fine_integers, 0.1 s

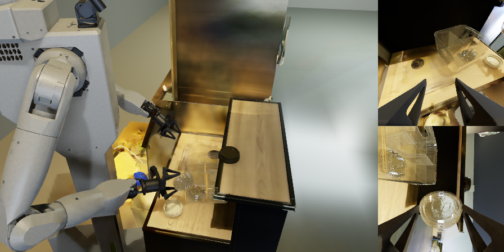R 369 -114 206, 97 21 -13, 12 3 99, 88. L 400 267 184, 69 -52 -51, -60 -80 0, 60. Camera 306 -1034 1135, 10 82 -56, 99 -12 0
36919,-11448,20644,11813,14657,12862,8806,40033,26673,18445,23550,-7932,13501,6035

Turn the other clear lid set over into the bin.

38500,-11181,21952,10397,15221,11583,8464,40046,26693,18448,23556,-7941,13512,6014
